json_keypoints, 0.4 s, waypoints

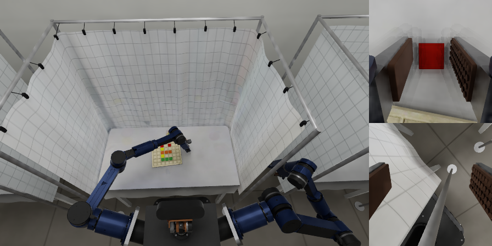R 234 -501 303, 28 1 -96, -64 -74 -20, 63. L 518 -63 28, 9 -30 -95, -96 -29 0, 32. Camera -118 -6 1337, 55 -2 -83, -4 -100 0
{"right": {"points": [199.8, -502.4, 417.8, 260.5, -470.5, 310.9, 207.3, -532.0, 294.5]}, "left": {"points": [507.4, -26.1, 141.4, 492.9, -70.1, 27.7, 542.6, -55.1, 27.4]}}

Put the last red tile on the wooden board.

{"right": {"points": [199.8, -502.3, 417.8, 260.7, -470.1, 311.0, 207.1, -532.0, 294.5]}, "left": {"points": [505.7, -26.4, 138.7, 490.8, -70.3, 24.9, 541.5, -55.1, 24.7]}}
